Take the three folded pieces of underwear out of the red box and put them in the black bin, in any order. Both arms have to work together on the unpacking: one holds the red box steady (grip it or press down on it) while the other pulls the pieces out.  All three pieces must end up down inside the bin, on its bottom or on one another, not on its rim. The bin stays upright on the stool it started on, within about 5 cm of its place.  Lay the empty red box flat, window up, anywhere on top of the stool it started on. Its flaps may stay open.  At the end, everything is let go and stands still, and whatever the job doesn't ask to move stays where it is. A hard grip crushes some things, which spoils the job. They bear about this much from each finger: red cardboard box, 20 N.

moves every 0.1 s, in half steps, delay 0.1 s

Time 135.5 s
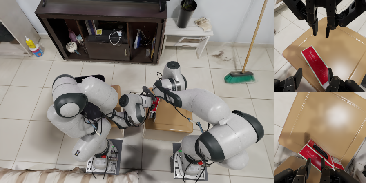C562 R540767381498600498543499410026e577646281 L523774367547580537564498423058e428650323

R474516522503448497500 L487528405499440504500e650468361
R475520520503446497500 L471534414502442505500
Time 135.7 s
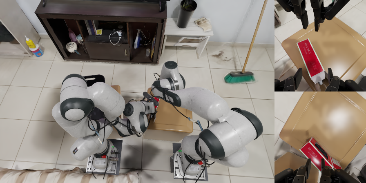C562 R538768381499600498552499414026e577646283 L523775361543581540572496430058e434649319

R477522521505446498500 L458542420504444506500
R482526519505446498500 L452546424505446504500
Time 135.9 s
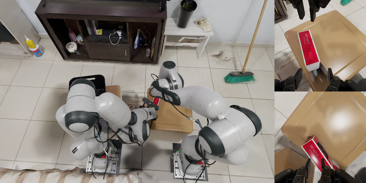C562 R536769382499600498563499422026e577646286 L521778353536582544580497441058e443647309

R485530518505446498500 L453544428506448502500
R490534515503446497500 L467542453504458500500
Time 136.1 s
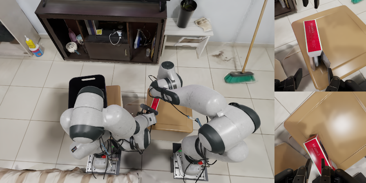C562 R534771383498600498572500431026e577646288 L516782346528583548587499451058e451647299

R492538516503446497500 L482542474504468500500
R494540515505446498500 L495532492503480499500
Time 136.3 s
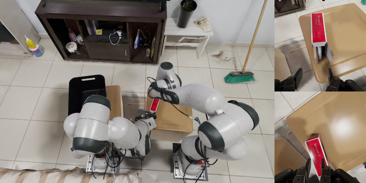C562 R533774383499600498583500444026e577646291 L513785341521582553592501462058e457649289

R494542515505446498500 L500520500501486498500
R496544511505458498500 L504512500499492497500
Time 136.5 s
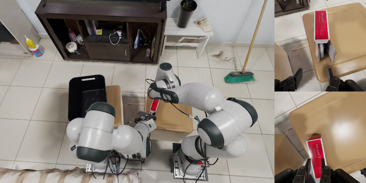C562 R533776384499600498588500452026e577646293 L512786342519582554593502464058e460650285

R498548510505470498500 L506508496497494497500
R499536508505482498500 L505506493495496496500
